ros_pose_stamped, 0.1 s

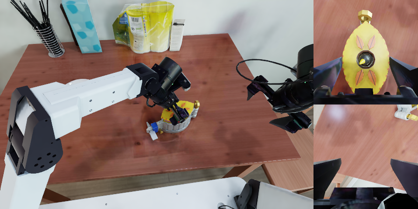R 230 -373 192, 34 3 -94, 77 57 29, 87. L 318 -146 104, 17 -47 -87, -94 -34 0, 77. Camera -35 -37 623, 59 -6 -80, -11 -99 0
right_pose: {position: {x: 0.2297, y: -0.3733, z: 0.1921}, orientation: {x: 0.457, y: 0.873, z: 0.092, w: 0.145}}
right_gripper: {position: 0.0875}
left_pose: {position: {x: 0.3180, y: -0.1456, z: 0.1038}, orientation: {x: 0.789, y: -0.557, z: 0.212, w: 0.150}}
left_gripper: {position: 0.0771}

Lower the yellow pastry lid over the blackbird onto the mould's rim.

right_pose: {position: {x: 0.2298, y: -0.3732, z: 0.1920}, orientation: {x: 0.457, y: 0.873, z: 0.092, w: 0.145}}
right_gripper: {position: 0.0878}
left_pose: {position: {x: 0.3188, y: -0.1460, z: 0.1007}, orientation: {x: 0.788, y: -0.556, z: 0.218, w: 0.147}}
left_gripper: {position: 0.0752}
